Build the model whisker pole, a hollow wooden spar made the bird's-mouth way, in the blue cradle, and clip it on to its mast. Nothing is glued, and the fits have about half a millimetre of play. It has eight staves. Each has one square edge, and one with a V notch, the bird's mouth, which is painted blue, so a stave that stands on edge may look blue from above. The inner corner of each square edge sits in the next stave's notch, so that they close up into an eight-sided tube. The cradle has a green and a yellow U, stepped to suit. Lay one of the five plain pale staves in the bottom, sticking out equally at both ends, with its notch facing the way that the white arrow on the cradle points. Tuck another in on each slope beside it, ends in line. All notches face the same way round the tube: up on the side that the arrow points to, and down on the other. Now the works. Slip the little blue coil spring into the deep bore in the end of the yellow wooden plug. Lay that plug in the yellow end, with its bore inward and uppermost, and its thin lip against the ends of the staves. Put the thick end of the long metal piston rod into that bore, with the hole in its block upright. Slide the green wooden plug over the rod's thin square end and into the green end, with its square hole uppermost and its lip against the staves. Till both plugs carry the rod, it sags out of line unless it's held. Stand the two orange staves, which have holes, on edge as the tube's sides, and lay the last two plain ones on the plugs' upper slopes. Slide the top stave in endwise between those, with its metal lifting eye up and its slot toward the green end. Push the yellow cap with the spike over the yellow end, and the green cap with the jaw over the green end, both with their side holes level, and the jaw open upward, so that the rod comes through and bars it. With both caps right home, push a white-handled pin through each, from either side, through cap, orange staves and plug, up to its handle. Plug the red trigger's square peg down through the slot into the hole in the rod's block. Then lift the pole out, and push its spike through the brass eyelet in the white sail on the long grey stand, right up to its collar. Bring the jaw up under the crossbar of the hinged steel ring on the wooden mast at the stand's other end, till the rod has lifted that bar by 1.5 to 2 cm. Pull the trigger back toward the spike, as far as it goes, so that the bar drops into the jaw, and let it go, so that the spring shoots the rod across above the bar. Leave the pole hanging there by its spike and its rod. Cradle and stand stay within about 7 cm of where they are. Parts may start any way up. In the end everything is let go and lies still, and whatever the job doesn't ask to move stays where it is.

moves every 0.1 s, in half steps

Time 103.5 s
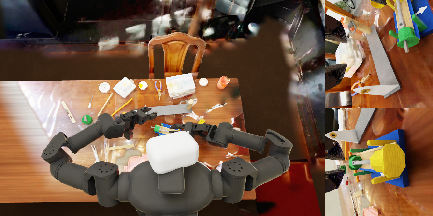C570 R504803321420559513476489403017e622722275 L477790348551570550418524552040e379724267

L403542494474442512500
L399552485474446514500
L400566468472452515500
L402574459473454517500
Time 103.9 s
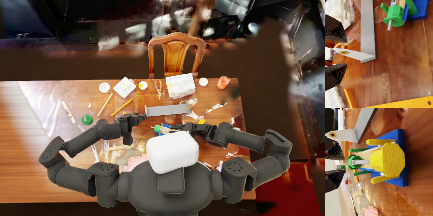C570 R504803321420559513477489403017e622722275 L459799345527582550404522517040e378724263

L404576443469456519500
L409574429467460519500
L418562432471466518500
L427556432473470517500
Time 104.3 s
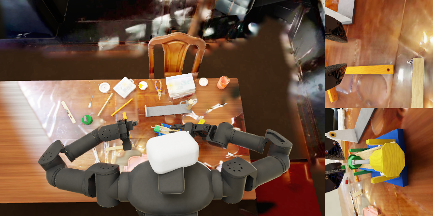C570 R504803321420559513477489403017e622723275 L439814332500594534402507482040e377725259

L447540447479478512500e502512484
L466526463485486507500e502512486
L485512482493494503500
L496506495
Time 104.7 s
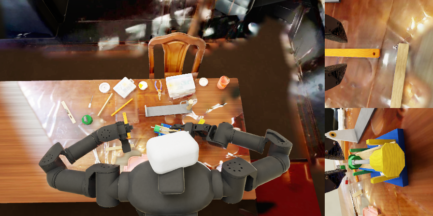C570 R504803321420559513477489403017e622723275 L433818326493597525404500474040e377726257

hold
hold
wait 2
L499514503
L498526505
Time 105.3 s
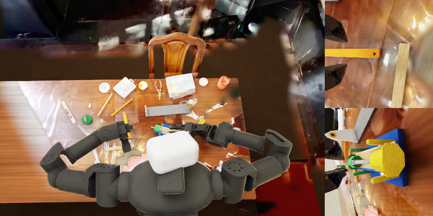C570 R504803321420559513477489403017e622723275 L433820327493596525404500474040e378727258

L498536505
L498538505
L499534503
L499528503
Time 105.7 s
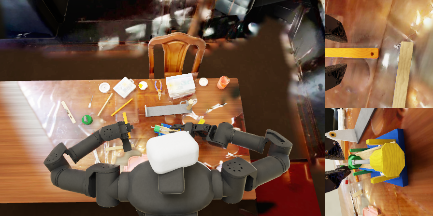C570 R504803321420559513477489403017e622723275 L432826328493596525404500474040e380730258

L500520500
L500514500
L502508499
L501504497
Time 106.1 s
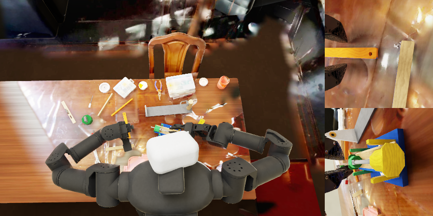C570 R504803321420559513477489403017e622723275 L432828328493597525404500474040e380732259

hold
hold
L499502498500500500460
L499502498500500500460
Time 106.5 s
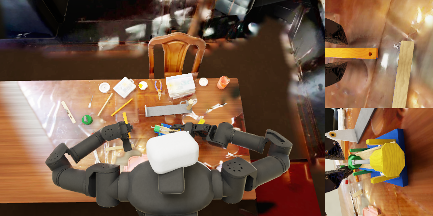C570 R504803321420559513477489403017e622723275 L432828328493597525404500474025e380732259

L499500498500500500470
L499500498500500500481
L499500498500500500481
L500500500500500500481
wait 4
R500500500500500500506 L502494499
R500500500500500500506 L502490499
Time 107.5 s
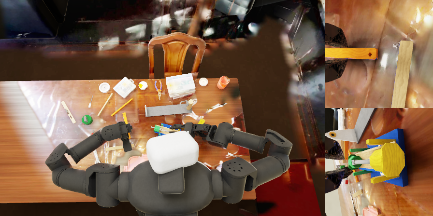C570 R504803321420559513477489403019e622723275 L432828328493597525403500474020e380731259

R500500500500500500505 L510474498500498496490
L516460497499496492490
L547450492494494481490
L575446486491492471490
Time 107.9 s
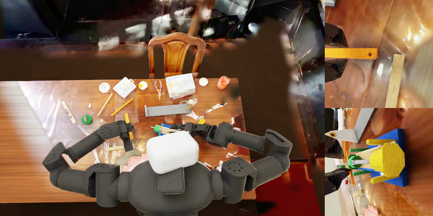C570 R504803321420559513477489403022e622723275 L440820325503598520405509470020e379729258

L600444483490488463490
L613444477486484456490
L620438479485482452490
L616432480483482453490e510524489
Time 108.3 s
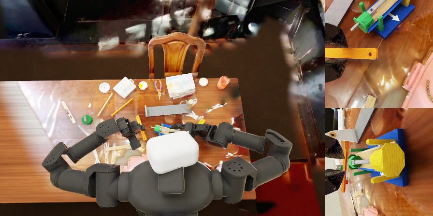C570 R504803321420559513477489403022e622723275 L462809321531594512416533457020e379730258

L614424486483480453490e514530487
L612418491482478451490
L608414497481474449490
L604414501479472448490
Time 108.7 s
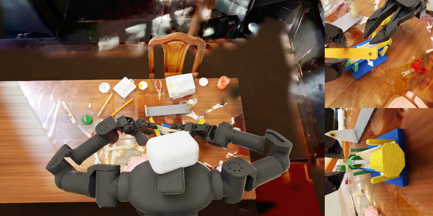C570 R504803321420559513477489403022e622723275 L485792319562578507441552438020e382736256

L596414509475470445490
L589416517475468445490
L572422524472464449490e538554467
L563426528470464448490e544558462
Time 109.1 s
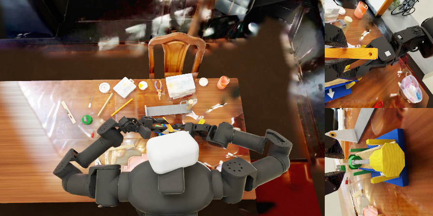C570 R504803321420559513477489403022e622723275 L501778321582555511475554420020e387743252

L546432538468462449490
L533440544467462451490
L518450549464460455490
L507456549461460454490
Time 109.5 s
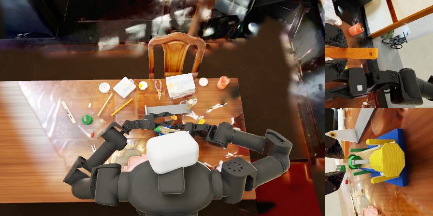C570 R504803321420559513477489403022e622723275 L509764331593525528520530407020e397754244

L493468552460460456490
L485480553459462457490e571544448
L477494550458462460490e575540446
L470504549455460459490
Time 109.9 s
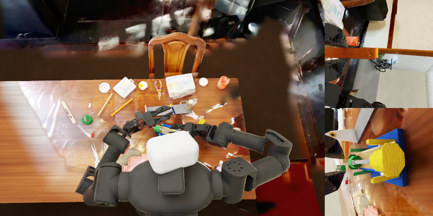C570 R504803321420559513477489403022e622723275 L507761340588510545546496411020e409761235

R502484505498500496500 L462518542452462462490
R504468514496502491500 L459530536450464463490
R507426534493504484500 L457540526450466463490
R508396547487506477500 L456550520448468462490
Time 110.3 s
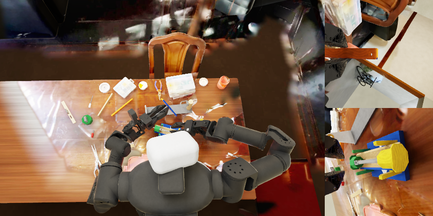C570 R506796322427568509473483405022e621718280 L499767347575508565559448438020e423765225

R507368565487508471500 L458560508446470463490
R505360570487510466500 L459564501446472463490e533498465
R495386572492508468500 L464568488446474463490e517492466
R487418568492508473500e418464596 L466574478446478463490
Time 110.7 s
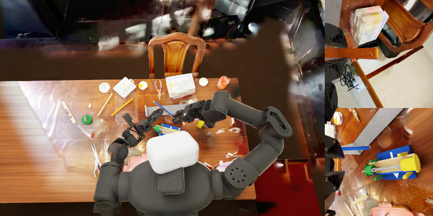C570 R507777332444582504463480409022e612710296 L492778347566515574551419471020e431765218

R476482544494506483500e429490567 L475568470449482464490
R460524533499504492500 L477560469452484467490
R471550509498502495500 L482542475465488476490e485488476
R476544500 L487530482477492484490e461488482
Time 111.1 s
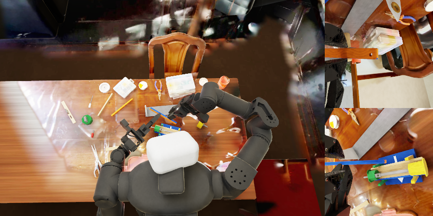C570 R501778338451587503459480411022e600710306 L488788341562524575530405505020e436764213

R490526498 L498520486489498494490
R497508497 L501510493
hold
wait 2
R491512504
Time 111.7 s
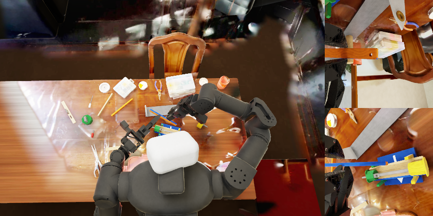C570 R500781338451587503459480411022e599712307 L488791339562526574528404510020e432763212

R482526504
R479538498
R479540498
R484532498
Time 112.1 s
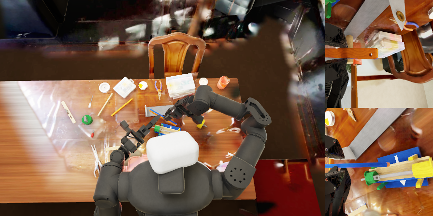C570 R496788339451587504458481411022e596715308 L488791339562526574528404510020e432763212

R488522497
R495512498
R499506498
hold
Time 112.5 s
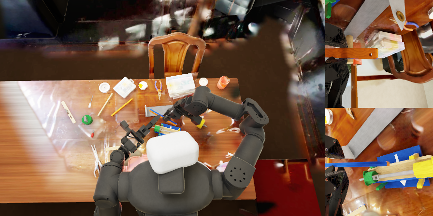C570 R495790339451587503458480411022e594716308 L488791339562526574528404510020e432763212

hold
hold
R500500500499498498477
R500500500499498498477
R501498502500500500484
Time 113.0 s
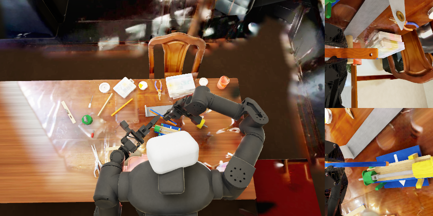C570 R495790338452588503459480411009e594716308 L488791339562526574528404510020e432763212

R500498500500500500492
R500498500500500500492
R500498500500500500492
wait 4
L500500500500500500516
L500500500500500500516
L500500500500500500514
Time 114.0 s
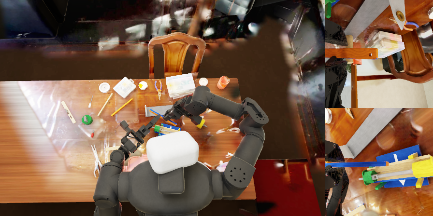C570 R495790338452588502459480411009e594716308 L488791339562526574528404510030e432763212

L500500500500500500506
hold
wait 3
L498498495
L494498492
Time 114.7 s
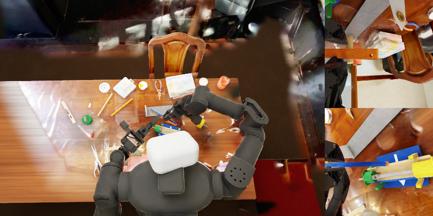C570 R495790338452588502459480411009e594716308 L488791339562526574528404510033e432763211

L481492478e452480480
L472486467e436470470
R505506487501496497492 L456476456
R510514474501494493492 L442460458
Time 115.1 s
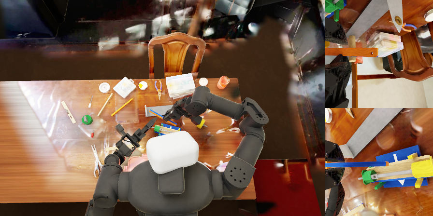C570 R495790337453588503460481410009e594716308 L481786332562525574527404510033e422757206

R522532446503486483492 L424446473
R529544423503480477492 L417440483e435456479
R528550411503478477492 L431452494e447466489
R527554413503480477492 L451470498
